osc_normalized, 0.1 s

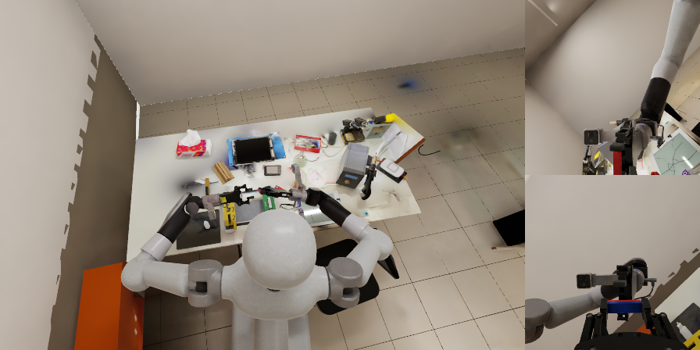R 394 39 270, -3 94 34, 62 28 -73, 41. L 377 97 282, 17 -98 9, -71 -18 -68, 30. Camera -80 33 1331, 46 1 -89, 0 -100 -1

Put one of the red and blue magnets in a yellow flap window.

[-0.003, -0.002, 0.008, 0.005, 0.000, 0.002, -0.01, -0.001, -0.001, -0.005, 0.000, 0.000, 0.000, 0.13]
